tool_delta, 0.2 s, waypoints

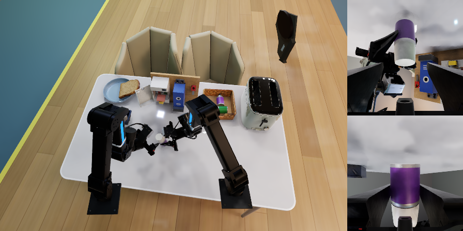R -93 1037 492, -88 46 -13, 18 5 -98, 47. L -131 967 463, 60 62 50, -68 6 74, 71. Camera 1101, -2 84 53, 100 3 0

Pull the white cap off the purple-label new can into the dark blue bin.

R500500500500500500455 L499500510500500500501
